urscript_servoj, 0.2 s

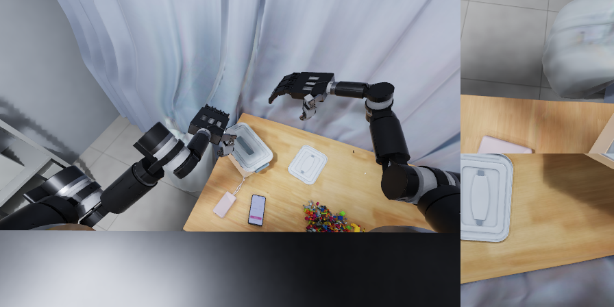R joints 148 -81 -85 -32 63 64 -93, 722 -299 456, -30 61 -73, 92 -1 -40, 117, tips -37 84 168, 70 210 227, 67 238 202, 63 257 170. L joints 38 97 139 85 9 -73 152, 537 61 460, 10 -68 -73, -73 -55 41, 117, tips -34 -91 164, 54 -218 212, 49 -245 186, 47 -262 154. Torso joints 241. Base. Camera 114 1 1127, 50 1 -86, 1 -100 0
servoj([2.5827, -1.4144, -1.4835, -0.5596, 1.1057, 1.1154, -1.6246]) # right
rq_move(0) # right
set_thumb([-0.037, 0.084, 0.168]) # right
set_index([0.070, 0.210, 0.227]) # right
set_middle([0.067, 0.238, 0.202]) # right
set_ring([0.063, 0.257, 0.170]) # right
servoj([0.6689, 1.6935, 2.4343, 1.4803, 0.1493, -1.2815, 2.6477]) # left
rq_move(10) # left
set_thumb([-0.034, -0.091, 0.164]) # left
set_index([0.054, -0.218, 0.212]) # left
set_middle([0.049, -0.245, 0.186]) # left
set_ring([0.047, -0.262, 0.154]) # left
set_torso([0.241])
set_base([0.000, 0.000, 0.0000])

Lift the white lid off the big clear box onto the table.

set_index([0.069, 0.210, 0.227]) # right
set_middle([0.066, 0.238, 0.202]) # right
set_ring([0.046, -0.262, 0.154]) # left
set_torso([0.228])
set_base([0.000, 0.000, 0.0004])
